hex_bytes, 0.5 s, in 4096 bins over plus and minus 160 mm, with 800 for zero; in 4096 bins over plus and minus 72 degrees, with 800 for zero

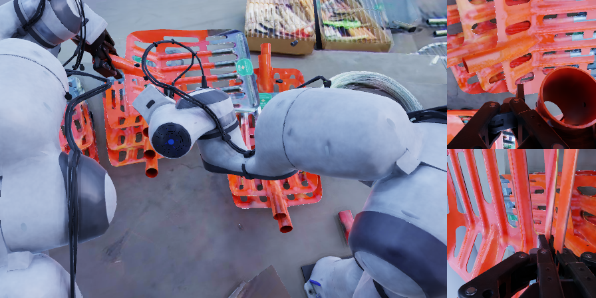R -157 698 462, -19 70 69, -5 70 -72, 4. L -307 655 563, 22 97 6, -15 -2 99, 54. Camera 940, 0 91 42, 100 0 0

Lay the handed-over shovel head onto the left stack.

8077F37F4800800800FF07D080081D800800800618
